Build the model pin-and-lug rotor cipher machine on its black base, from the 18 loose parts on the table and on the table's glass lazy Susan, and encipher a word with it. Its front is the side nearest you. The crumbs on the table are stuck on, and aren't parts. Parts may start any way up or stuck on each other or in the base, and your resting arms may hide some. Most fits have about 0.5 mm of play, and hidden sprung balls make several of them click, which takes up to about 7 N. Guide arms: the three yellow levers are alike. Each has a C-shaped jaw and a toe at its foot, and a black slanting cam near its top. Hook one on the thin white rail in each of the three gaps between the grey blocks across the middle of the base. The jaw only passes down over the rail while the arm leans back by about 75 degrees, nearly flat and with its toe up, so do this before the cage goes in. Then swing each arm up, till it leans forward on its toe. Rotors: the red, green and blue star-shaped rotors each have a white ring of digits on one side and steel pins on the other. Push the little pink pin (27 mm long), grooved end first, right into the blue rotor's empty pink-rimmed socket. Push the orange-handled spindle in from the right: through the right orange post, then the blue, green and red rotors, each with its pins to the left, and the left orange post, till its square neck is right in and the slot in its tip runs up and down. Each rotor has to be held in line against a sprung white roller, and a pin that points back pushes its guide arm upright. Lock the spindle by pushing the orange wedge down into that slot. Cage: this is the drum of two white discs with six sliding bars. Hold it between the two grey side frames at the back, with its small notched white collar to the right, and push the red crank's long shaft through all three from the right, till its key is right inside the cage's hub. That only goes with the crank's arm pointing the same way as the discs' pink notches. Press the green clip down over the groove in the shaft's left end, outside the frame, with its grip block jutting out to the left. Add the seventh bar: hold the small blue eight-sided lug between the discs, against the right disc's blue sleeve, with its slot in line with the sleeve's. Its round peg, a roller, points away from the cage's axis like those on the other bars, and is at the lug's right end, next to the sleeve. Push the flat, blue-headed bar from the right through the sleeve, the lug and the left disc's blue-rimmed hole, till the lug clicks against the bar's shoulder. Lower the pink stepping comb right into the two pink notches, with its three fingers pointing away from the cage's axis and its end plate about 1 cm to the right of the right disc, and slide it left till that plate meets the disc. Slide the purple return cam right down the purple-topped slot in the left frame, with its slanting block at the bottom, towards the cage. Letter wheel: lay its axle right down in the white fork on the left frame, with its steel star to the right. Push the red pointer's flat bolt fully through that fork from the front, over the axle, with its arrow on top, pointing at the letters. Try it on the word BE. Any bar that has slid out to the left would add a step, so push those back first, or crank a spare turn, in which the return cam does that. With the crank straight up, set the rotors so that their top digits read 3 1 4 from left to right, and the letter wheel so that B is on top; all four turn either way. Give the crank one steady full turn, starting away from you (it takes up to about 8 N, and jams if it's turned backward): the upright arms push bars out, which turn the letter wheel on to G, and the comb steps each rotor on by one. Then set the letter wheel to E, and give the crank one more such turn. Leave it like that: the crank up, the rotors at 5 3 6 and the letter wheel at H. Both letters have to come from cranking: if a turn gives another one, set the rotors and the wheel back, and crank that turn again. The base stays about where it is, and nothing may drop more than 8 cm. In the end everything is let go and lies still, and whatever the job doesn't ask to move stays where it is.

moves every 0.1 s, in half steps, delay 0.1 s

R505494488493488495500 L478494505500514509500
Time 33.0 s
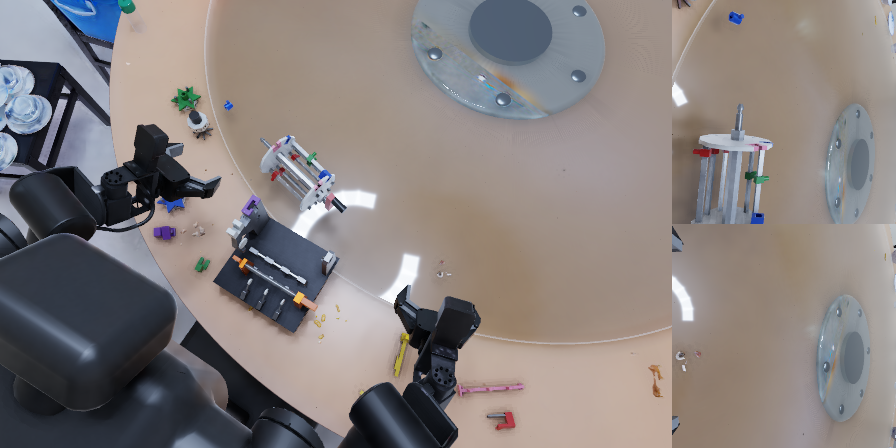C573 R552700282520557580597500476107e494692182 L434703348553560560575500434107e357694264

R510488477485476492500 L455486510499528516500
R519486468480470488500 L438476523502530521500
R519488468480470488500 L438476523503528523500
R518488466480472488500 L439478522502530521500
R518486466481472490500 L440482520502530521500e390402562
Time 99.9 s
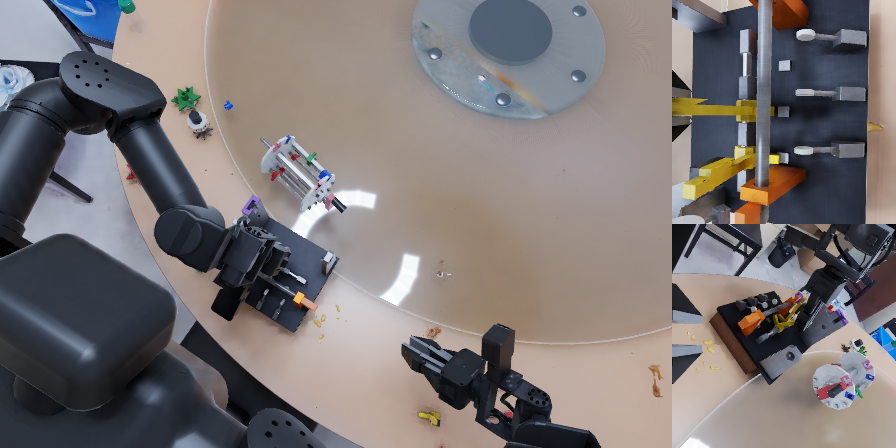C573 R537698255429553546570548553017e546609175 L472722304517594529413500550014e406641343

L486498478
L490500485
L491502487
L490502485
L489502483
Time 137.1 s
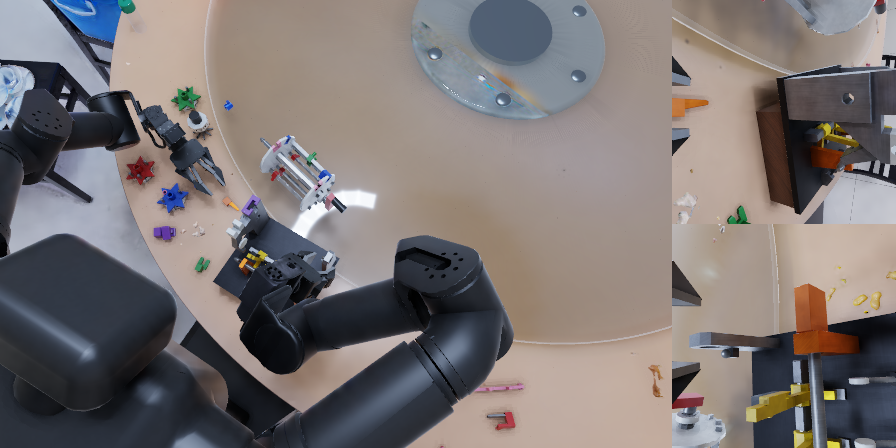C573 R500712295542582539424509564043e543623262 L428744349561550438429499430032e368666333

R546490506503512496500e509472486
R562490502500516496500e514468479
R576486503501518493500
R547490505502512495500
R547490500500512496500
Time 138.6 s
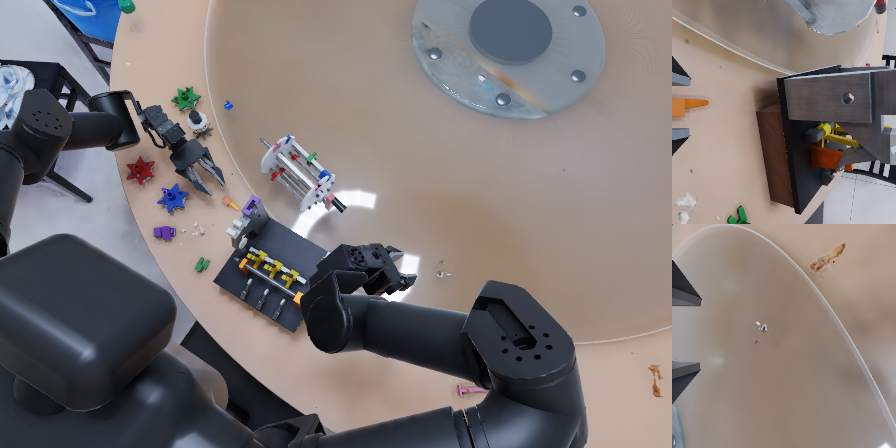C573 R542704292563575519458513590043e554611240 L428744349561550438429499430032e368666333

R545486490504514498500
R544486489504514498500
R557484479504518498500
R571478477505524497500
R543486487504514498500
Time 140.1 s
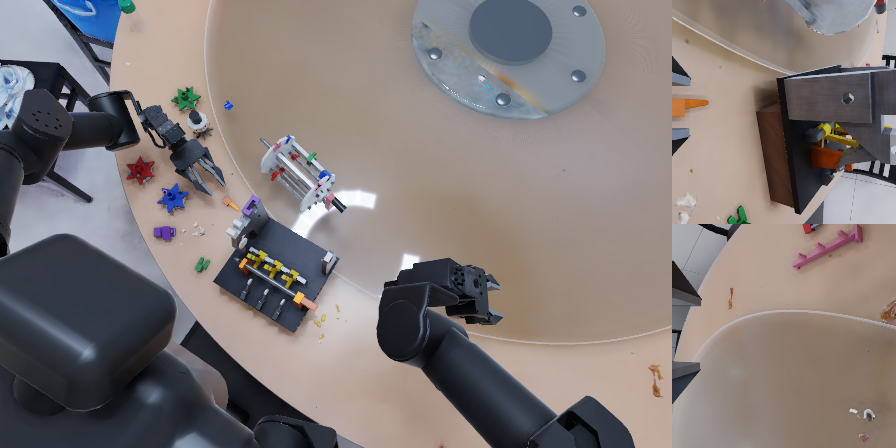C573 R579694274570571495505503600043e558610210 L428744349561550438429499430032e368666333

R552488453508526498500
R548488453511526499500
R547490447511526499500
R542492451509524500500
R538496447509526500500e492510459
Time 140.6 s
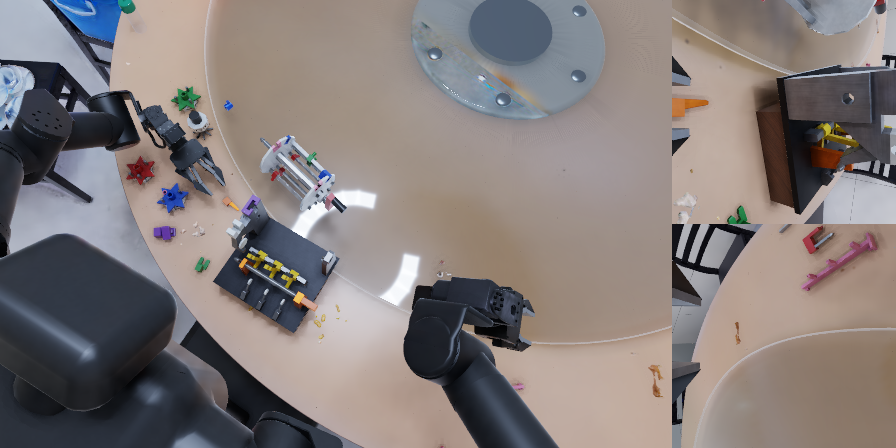C573 R591692261568572484527496596043e557613198 L428744349561550438429499430032e368666333

R538496442511528499500e490508460
R532496452509522500500
R528502450509524500500
R528504441511528499500
R521506449509524500500
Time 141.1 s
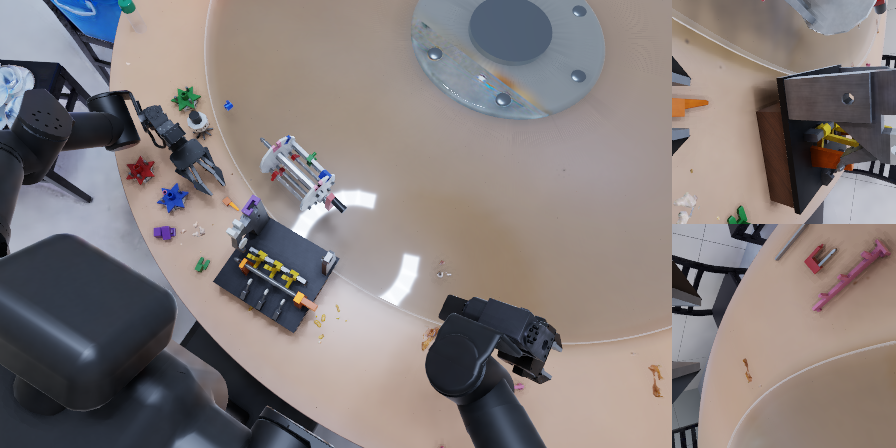C573 R598692246563573474549488586043e555615190 L428744349561550438429499430032e368666333

R516506449509524500500
R514512441512526501500
R511510452507522501500
R505514453507522501500
R499526442510528502500
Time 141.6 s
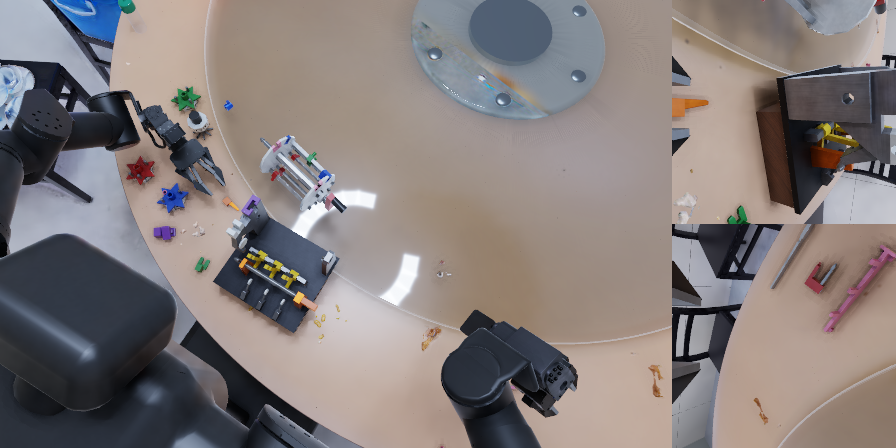C573 R601696233556576467567483573043e553613186 L428744349561550438429499430032e368666333

R498522452507522501500
R491526457508520503500
R486536451509526504500
R485532458506522503500
R481534463507522505500
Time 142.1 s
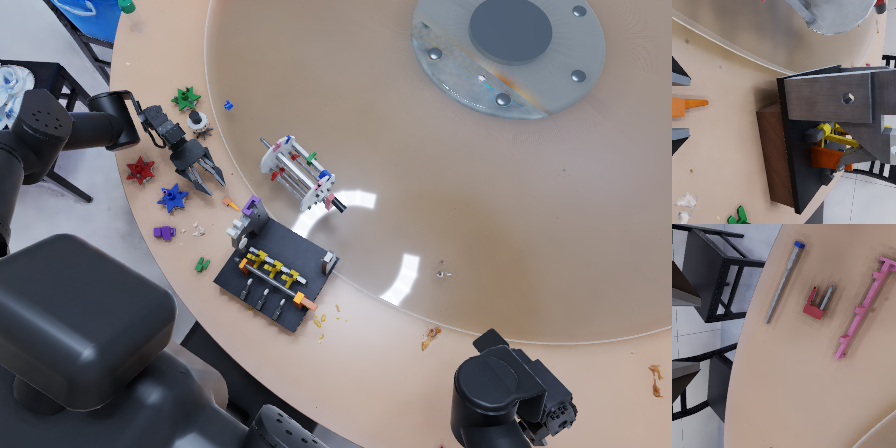C573 R599703219546579460581481555043e552615183 L428744349561550438429499430032e368666333

R474542459509524504500
R474540464509522504500
R469542471508522507500
R464546474508522507500
R460552476506522508500
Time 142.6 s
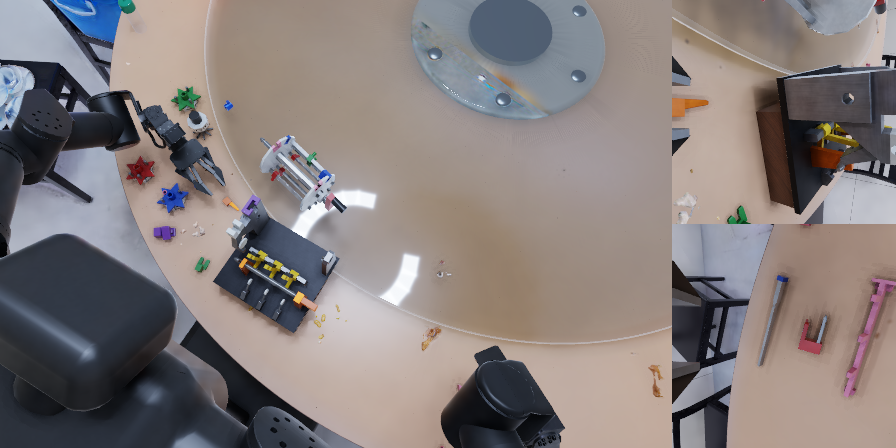C573 R591715209532584457592483535043e551619181 L428744349561550438429499430032e368666333

R459550481506522508500
R457550486506520508500
R457550491505518506500
R474530498504512503500
R472530503503510505500
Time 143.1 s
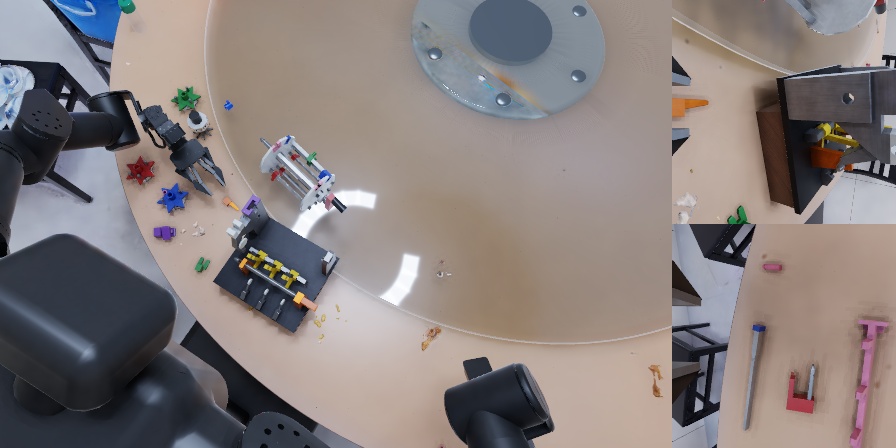C573 R579727204518588456598489517043e552626182 L428744349561550438429499430032e368666333

R460542501505514509500
R453548500504514512500
R472530503503508505500
R476524506503506505500
R474524507503506505500
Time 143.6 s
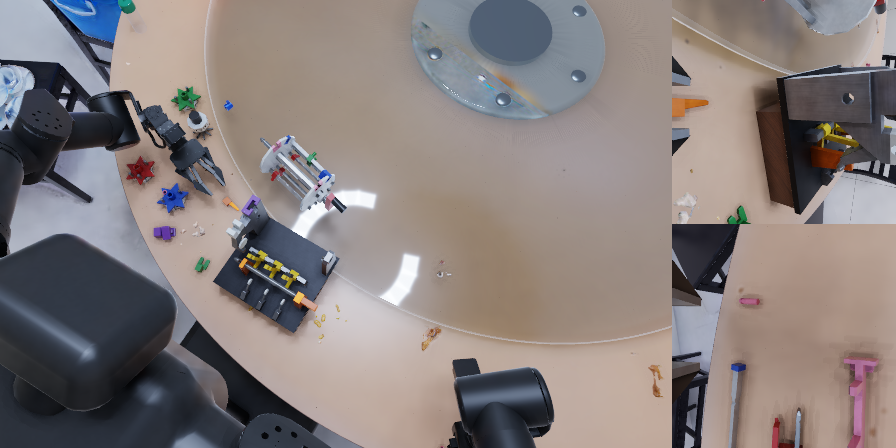C573 R571735204508590456600495508043e553629183 L428744349561550438429499430032e368666333

R474524507502506504500
R479520507502504504500
R485516506502504504500
R486514503
R488512504501502502500
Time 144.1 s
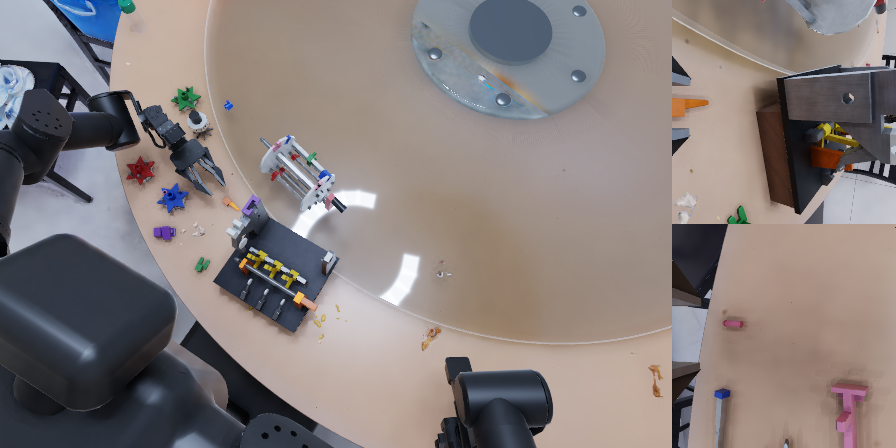C573 R566739204503590457600498504043e553631185 L428744349561550438429499430032e368666333

R490510503
R493510504501502502500
R491510505
R491508505502502504500
R493506504
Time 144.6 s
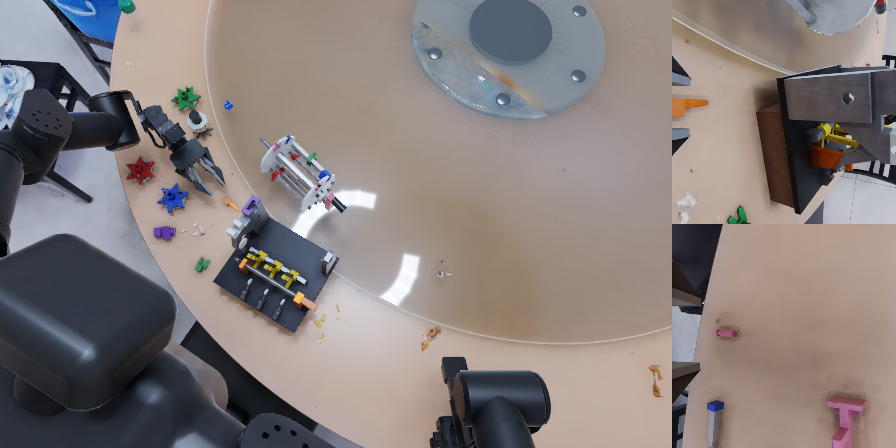C573 R563741205500590457600500502043e554633185 L428744349561550438429499430032e368666333

R496504502
hold
hold
hold
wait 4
R502520490500502500490
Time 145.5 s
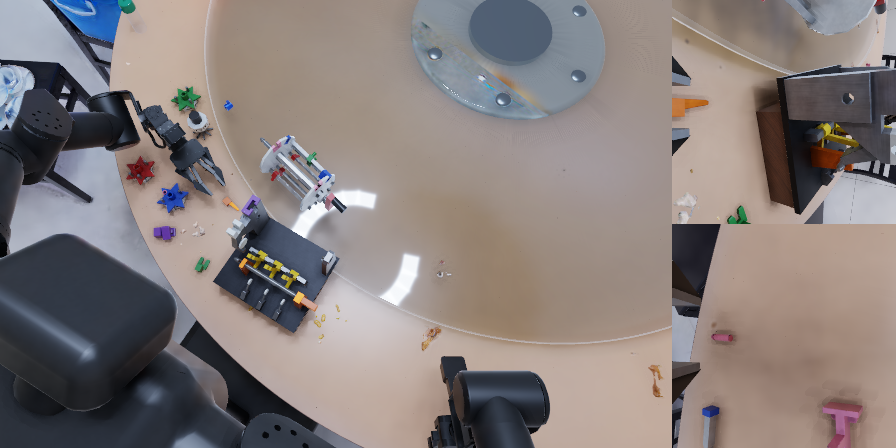C573 R563742205500591458600501502043e554633186 L428744349561550438429499430032e368666333

R504534482500504500490
R501536477500504500492
R500530482
R500516487
R500514491
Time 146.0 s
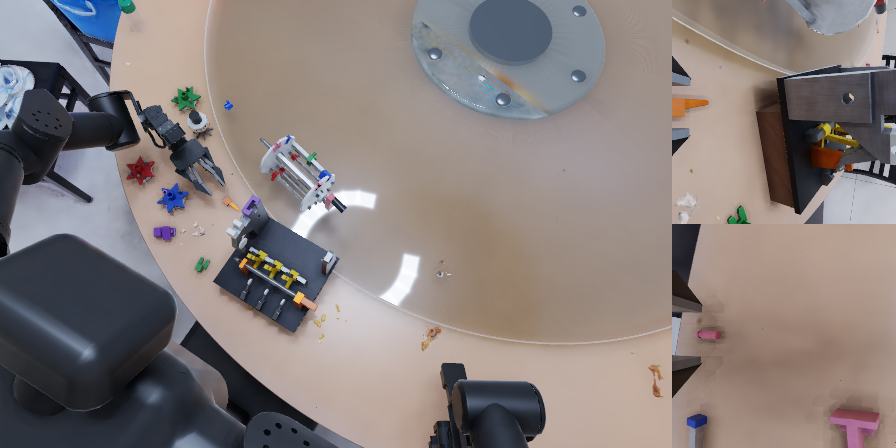C573 R563749201499591458600501499034e553635186 L428744349561550438429499430032e368666333

R501514493
R498514492
R499512494
R499510494
R499510494
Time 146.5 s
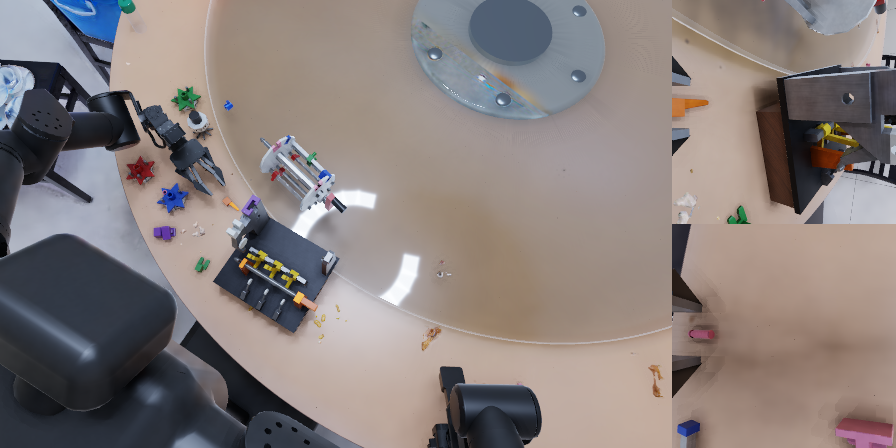C573 R564753200500591458600500499034e553636186 L428744349561550438429499430032e368666333

R499510494
R500510496
R501506497
R499502498500502500466
R499502498500502500466
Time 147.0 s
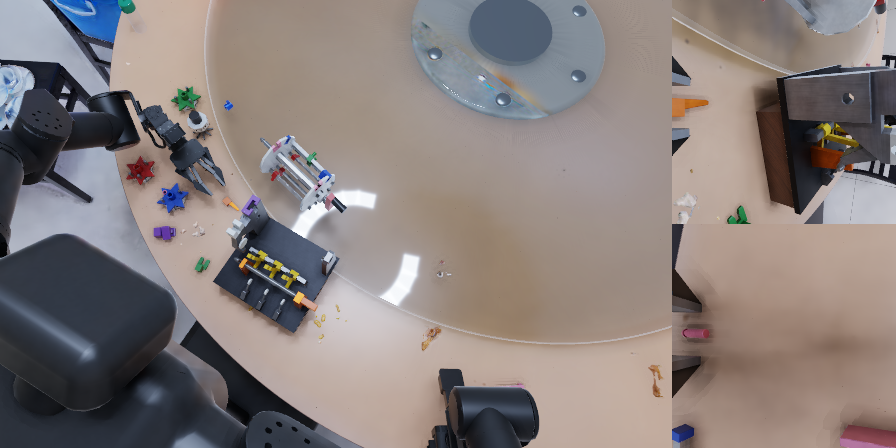C573 R564754199500591458600500499024e553637186 L428744349561550438429499430032e368666333

R496502500498500501476
R496500500501500502495
R496500502501500502494
R496500502501500502494
hold
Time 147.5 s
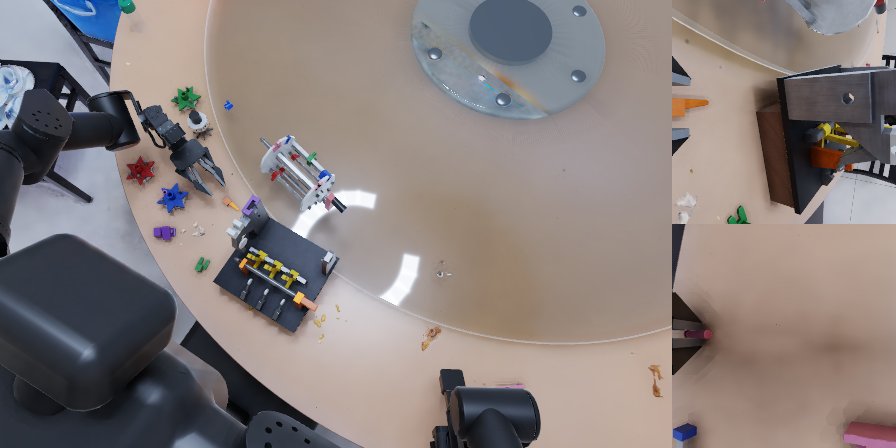C573 R564754199499591458600500499006e553636186 L428744349561550438429499430032e368666333

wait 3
R498492501
R498484501
R504458500
R504440500
R508458503
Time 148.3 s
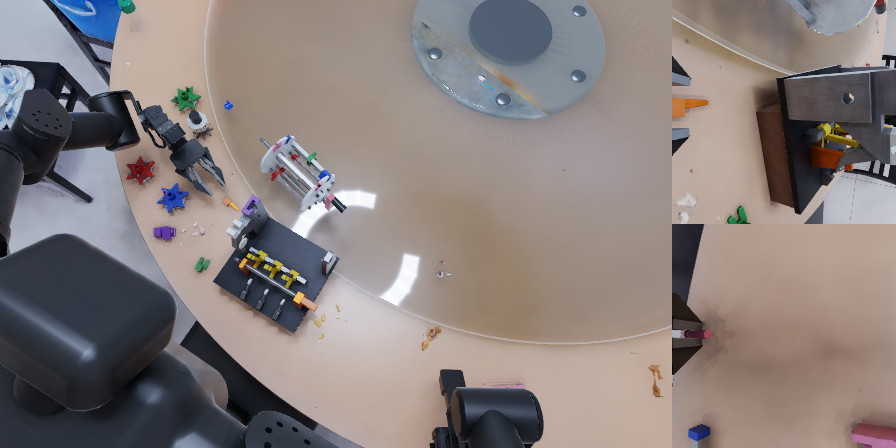C573 R563747198498591458600501499006e553634185 L428744349561550438429499430032e368666333

R505484502
hold
R504498498
R504498498
R504498500
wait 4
R484478526506492508494
R465456554515482515494
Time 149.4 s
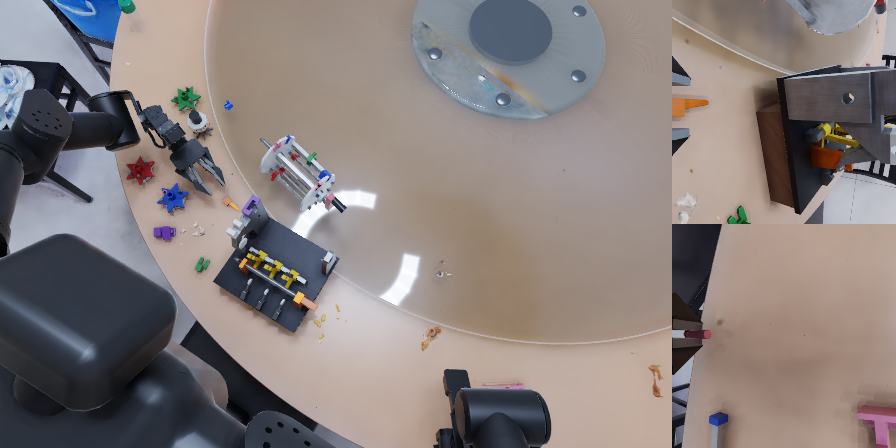C573 R561742202497592461600505503006e553629183 L428744349561550438429499430032e368666333

R462454565517480516494
R463462560515484515494
R465466559514484513494
R466466560513484511494
R463466560511486512494
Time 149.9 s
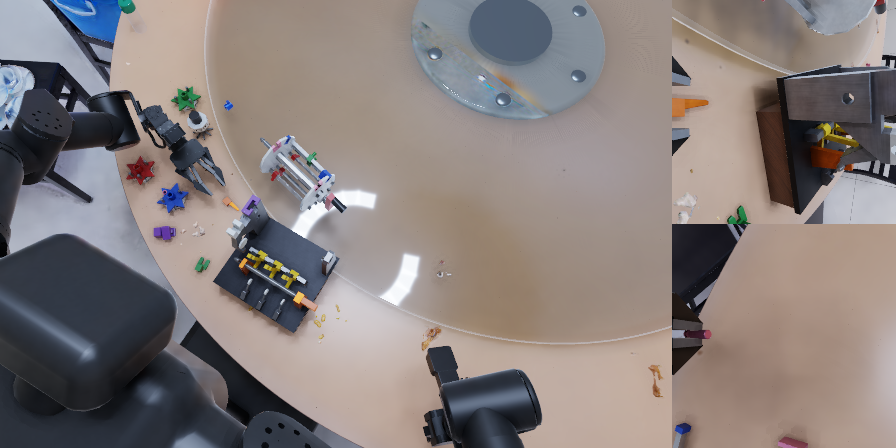C573 R553733215491595470597515517006e552625181 L428744349561550438429499430032e368666333

R463468560511488512494
R477482539508492507494
R477482539507492505494
R468474548509490509494
R462468562510488511494
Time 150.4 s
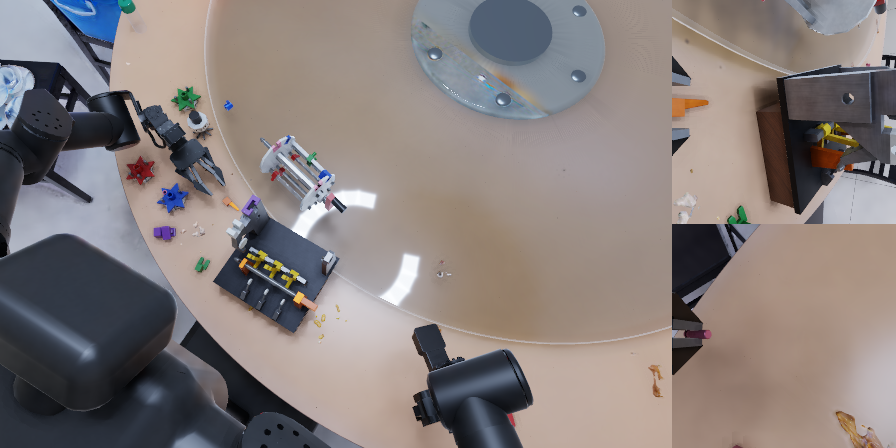C573 R546727227485596476594521526006e553626183 L428744349561550438429499430032e368666333

R479482538505492506494
R476484540507492505494
R467476549509490509494
R461470563510488511494
R477482539507492505494
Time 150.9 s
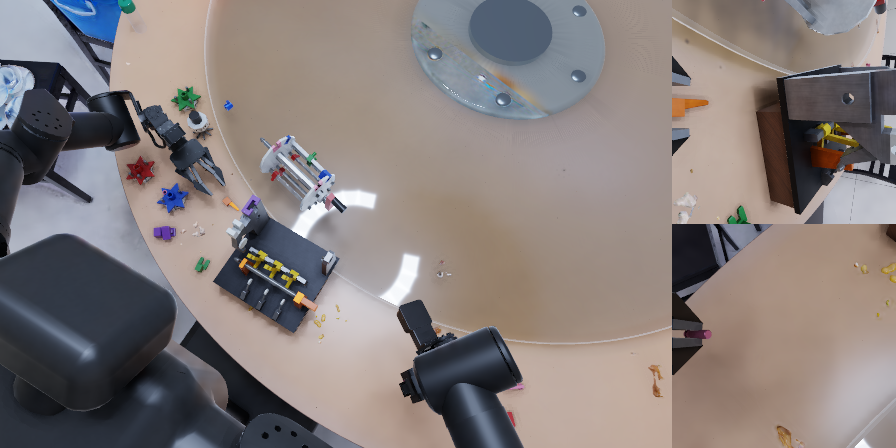C573 R539721239480596480590526535006e554629186 L428744349561550438429499430032e368666333

R476482540507492505494
R468476548506492508494
R461472563510490511494
R476482540507492505494
R477482539507492505494
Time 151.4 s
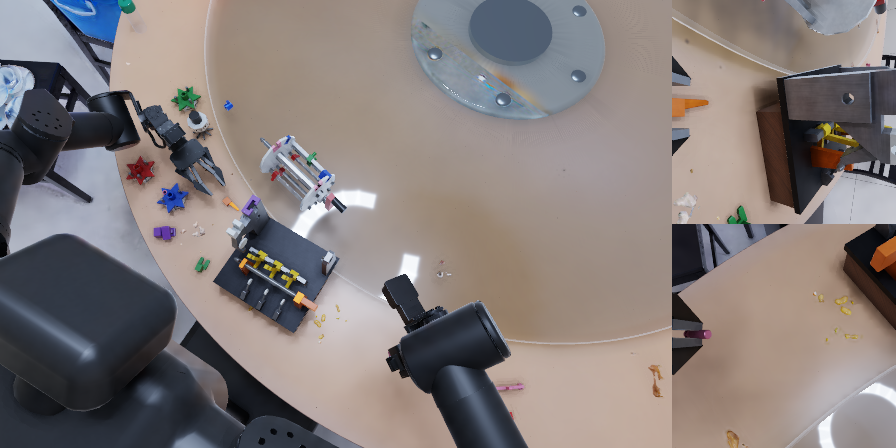C573 R532715250475596485586529543006e556635193 L428744349561550438429499430032e368666333

R468478548506490508494
R460472561509488509494
R475482538505494506494
R475484538505494506494
R468480548506492508494
